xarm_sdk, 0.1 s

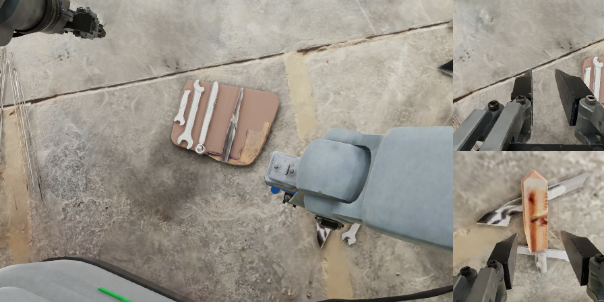R 284 -202 56, 0 -9 -100, 100 5 0, 44. L 397 249 202, 26 4 -97, 13 -99 0, 22. Camera 203 -148 855, 13 19 -97, 36 -92 -13
right.set_servo_cartesian([283.7, -201.8, 56.2, -179.9, 5.1, 92.8])
right.set_gripper_position(371)
left.set_servo_cartesian([397.2, 249.0, 202.3, -179.9, -15.0, 7.6])
left.set_gripper_position(188)

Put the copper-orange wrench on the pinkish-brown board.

right.set_servo_cartesian([283.2, -201.0, 50.5, -179.9, 5.0, 92.9])
right.set_gripper_position(361)
left.set_servo_cartesian([397.2, 249.1, 202.4, -180.0, -14.9, 7.6])
left.set_gripper_position(182)
